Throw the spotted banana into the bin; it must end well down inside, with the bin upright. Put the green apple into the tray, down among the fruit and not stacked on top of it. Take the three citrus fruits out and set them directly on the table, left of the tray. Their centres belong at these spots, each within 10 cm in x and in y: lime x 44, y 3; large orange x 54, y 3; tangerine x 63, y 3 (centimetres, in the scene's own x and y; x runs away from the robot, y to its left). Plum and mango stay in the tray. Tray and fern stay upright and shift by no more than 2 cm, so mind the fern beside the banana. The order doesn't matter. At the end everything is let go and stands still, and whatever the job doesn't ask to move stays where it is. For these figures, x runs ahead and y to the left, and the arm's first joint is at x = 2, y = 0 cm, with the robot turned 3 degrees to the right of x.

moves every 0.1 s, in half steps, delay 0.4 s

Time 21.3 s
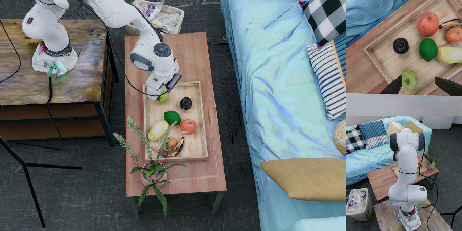C563 R494896477501600499449499414079e416753510

R537548455503482503500
R526540471503490503500
R518532481501492502500
R513520485
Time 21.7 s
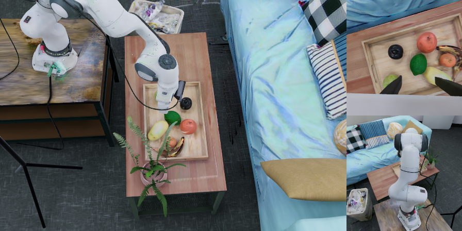C563 R499895462501600499480499402079e417757503

R509512487
R508508490
R508506488
R508506488
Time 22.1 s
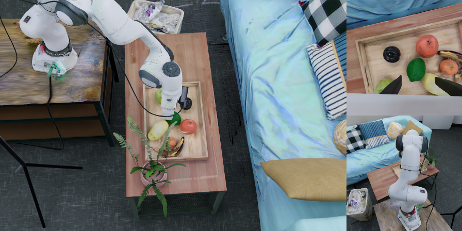C563 R502901459500600500485500401079e421762500

R506506489
R506508489
R506508489
R506508489
R506508489
R506508489
R505508491
R504506494
R501504497
hold
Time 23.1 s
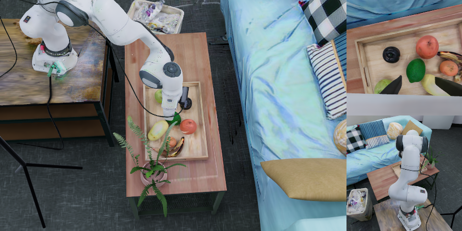C563 R503901458500600499486499401079e421762499

hold
hold
hold
R500510500
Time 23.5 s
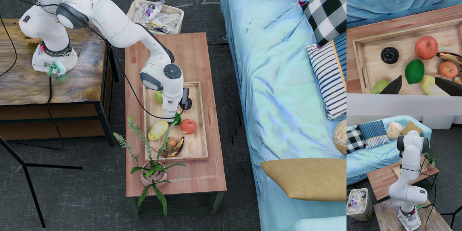C563 R503902457500600499486499401079e422763498

R500520500
R502542499
R501560497
R505566496500502500500
R508564494
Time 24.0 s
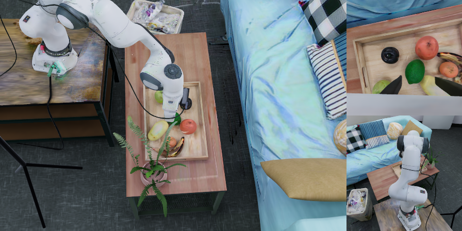C563 R503902458500600500487500401079e422764498

R511556491
R511548491
R510534489496502495500
R508526490496502495500
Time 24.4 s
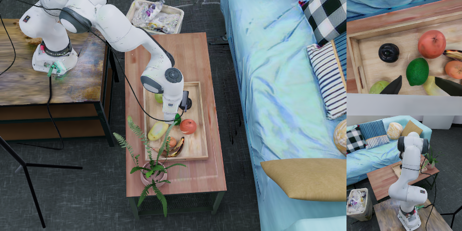C563 R502910459498600502487501401079e424768496

R507514490496502495500
R507508490496502495500
R507504490496502495500
R505502491496502495500
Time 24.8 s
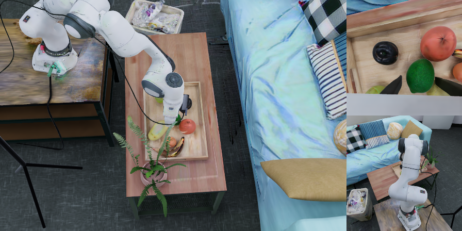C563 R503916459498600502487502401079e427772494

R505502491496502495500
R505504491496502495500
R505504491
R503504492
R503504492
R503504492
R503504492
R503504492
R502504495
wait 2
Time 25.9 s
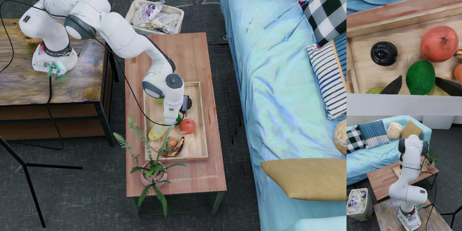C563 R503917458498600502487502401079e427773494

R500498504
R498498505
R498498505
R498498505
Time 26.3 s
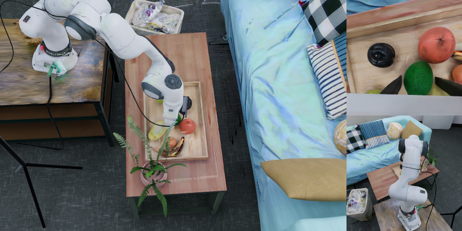C563 R504918457500600501486501401079e427773493

R497498503
R497498503
R496498502
R497498503
R497498503
R497498503
R497498503500502500460
R497498503500502500460
R496496502500500500460
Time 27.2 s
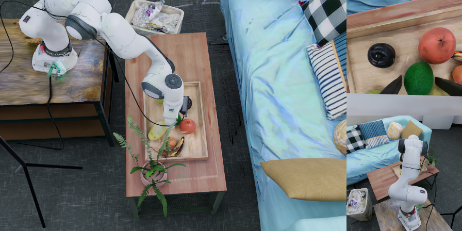C563 R504918457500600500487500401079e428774494

R496496502500500500460
R496496502501500502460
R496496502
R496496502
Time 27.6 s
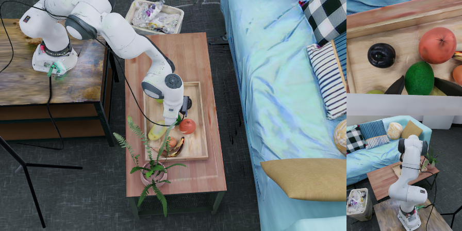C563 R504918457500600500486500401068e428774494

R496484502
R496472502
R496440502
R495408502
R488384521
R479370540
R459386593
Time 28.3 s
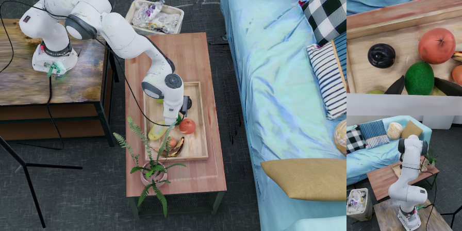C563 R504917457501600500486500401068e427773494

R444406638
R428438675
R421460692
R419474693
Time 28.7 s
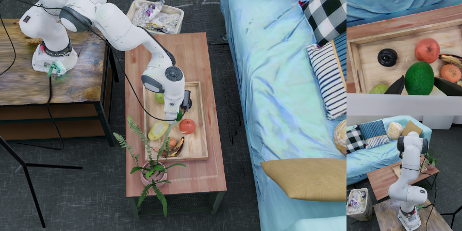C563 R505904457501600498487499401068e423765498

R421480688
R423480682
R425480679
R427482678
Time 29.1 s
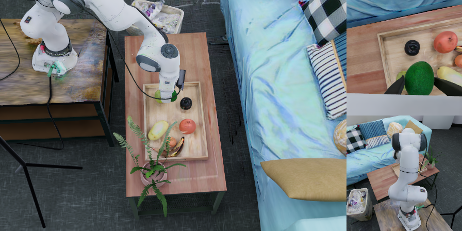C563 R497896481499600500487500401068e416753509

R431484676
R433504671
R437522665
R450556632
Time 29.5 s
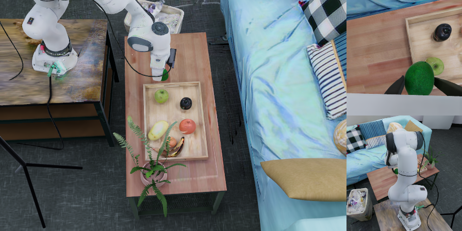C563 R487896510498600500487500401068e411747520

R465584602
R484592558
R500596524
R511582504
